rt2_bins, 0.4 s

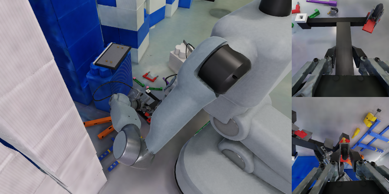R 282 135 163, 39 23 -89, -51 86 0, 22. L 370 73 104, 1 -70 -71, -100 0 -1, 34. Camera -143 566 1000, 50 -44 -75, -66 -75 0

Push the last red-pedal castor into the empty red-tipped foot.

0 132 131 127 128 127 127 255 128 128 128 128 128 128 255
